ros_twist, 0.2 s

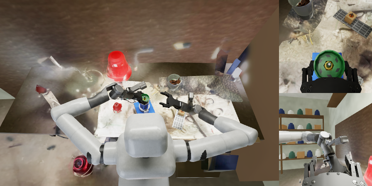R 329 -121 318, 17 89 42, 98 -18 0, 68. L 405 -18 186, 21 -69 -70, -96 -29 0, 70. Camera -124 25 1135, 52 -1 -86, -3 -100 -1

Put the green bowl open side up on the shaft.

right_twist: {linear: {x: 0.000, y: 0.000, z: 0.000}, angular: {x: 0.00, y: 0.00, z: 0.00}}
right_gripper: {position: 0.068}
left_twist: {linear: {x: 0.000, y: 0.000, z: -0.008}, angular: {x: 0.00, y: 0.00, z: 0.00}}
left_gripper: {position: 0.028}
